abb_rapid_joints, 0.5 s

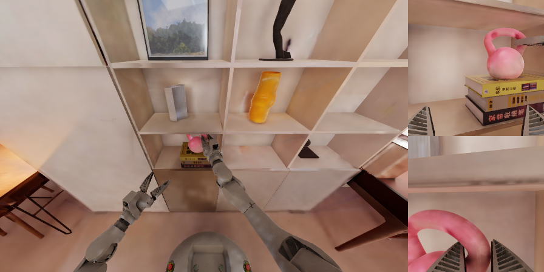R joints -47 -7 -31 -89 7 2 -16, 694 18 245, 97 25 0, 25 -97 0, 35. L joints 79 39 14 -74 -40 -50 -21, 459 288 120, 93 -38 0, -38 -93 0, 119. Base. Camera 52 25 717, 81 1 -59, 0 -100 0
T_ROB_R: MoveAbsJ [-46.7,-6.6,-30.7,-88.6,7.4,2.2,-15.6], vmax, fine, tool0;
T_ROB_R: g_MoveTo 34.8;
T_ROB_L: MoveAbsJ [78.6,38.6,14.1,-73.9,-40.2,-49.9,-21.4], vmax, fine, tool0;
T_ROB_L: g_MoveTo 118.8;
Set_base [0.0,0.0,0.0];

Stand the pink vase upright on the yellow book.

T_ROB_R: MoveAbsJ [-46.7,-6.6,-30.8,-88.1,7.4,2.2,-15.4], vmax, fine, tool0;
T_ROB_R: g_MoveTo 54.5;
T_ROB_L: g_MoveTo 120.0;
Set_base [-0.1,0.1,0.0];
